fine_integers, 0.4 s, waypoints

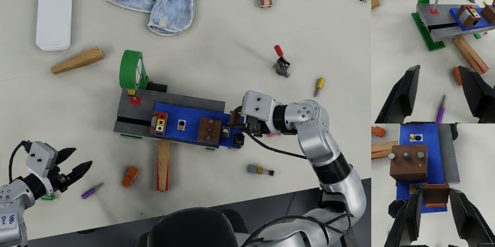R 279 -153 108, 32 67 -67, 90 -43 0, 31. L 266 202 110, 45 -73 -52, -72 -64 26, 48. Camera 81 8 926, 25 -5 -97, -21 -98 0
27905,-15347,10825,-21388,-13520,-9523,3054,26572,20214,11021,21717,-7924,10226,4818

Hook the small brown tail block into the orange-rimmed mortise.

27959,-15242,9904,-21485,-13389,-9451,0,26579,20219,11024,21727,-7919,10238,4920
